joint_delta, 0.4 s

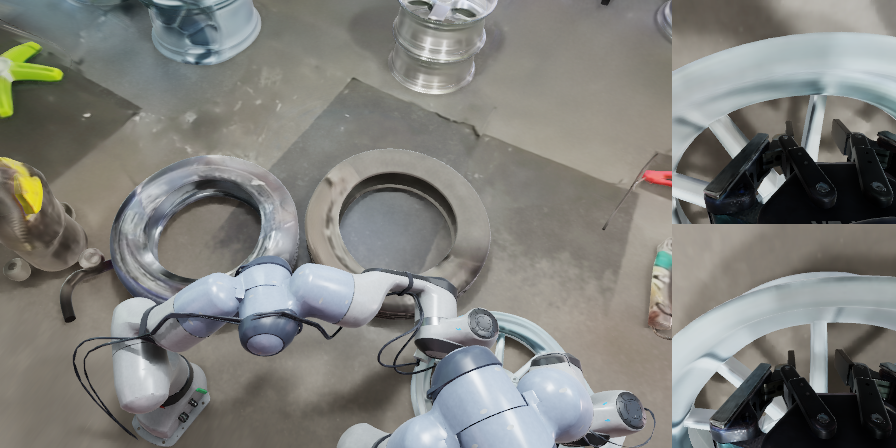R joints -17 9 -30 -143 18 146 -140, 308 -631 59, 2 10 -99, -98 21 0, 48. L joints -47 53 -22 -72 20 122 22, 350 -362 55, 0 0 -100, 100 -6 0, 47. Camera -90 -215 1337, 48 22 -85, 42 -91 0

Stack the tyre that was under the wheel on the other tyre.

R505444479503438454542499 L506465488489494475501501
